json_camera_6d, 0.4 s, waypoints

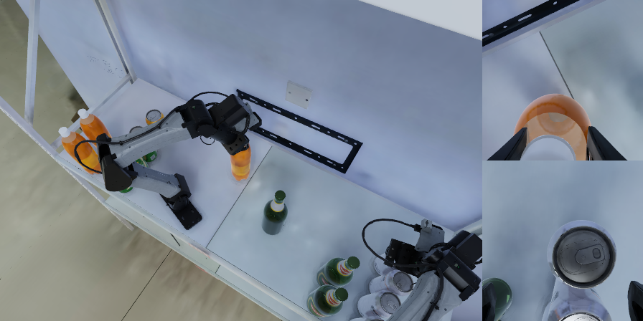R 436 256 804, 13 13 98, 93 32 -17, 91. L 2 -57 953, 43 18 89, 56 72 -41, 39. Camera 1029, 0 -49 -87
{"right": {"position": [0.436, 0.256, 0.804], "rotation": [0.340, -0.937, 0.082, 0.932, 0.323, -0.166], "gripper": 0.091}, "left": {"position": [0.002, -0.057, 0.953], "rotation": [0.712, -0.670, -0.211, 0.555, 0.721, -0.415], "gripper": 0.039}}

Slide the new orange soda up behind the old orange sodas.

{"right": {"position": [0.383, 0.217, 0.775], "rotation": [0.286, -0.955, 0.071, 0.951, 0.275, -0.139], "gripper": 0.092}, "left": {"position": [-0.020, -0.124, 0.953], "rotation": [0.590, -0.739, -0.325, 0.634, 0.674, -0.379], "gripper": 0.000}}
